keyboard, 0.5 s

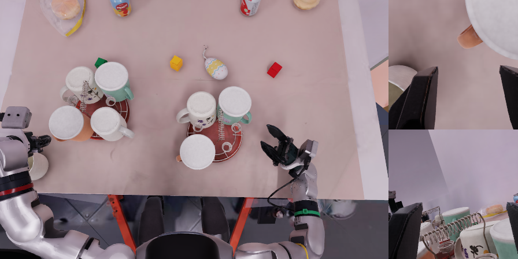R 209 668 161, -72 -46 52, 42 30 85, 55. L -396 694 154, 2 93 38, 100 -2 0, 39. Camera 853, 2 97 26, 100 -2 0

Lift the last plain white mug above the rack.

R> d3 r5 s21 i3 j4 L> a23 f7 s27 k4 q5 j1
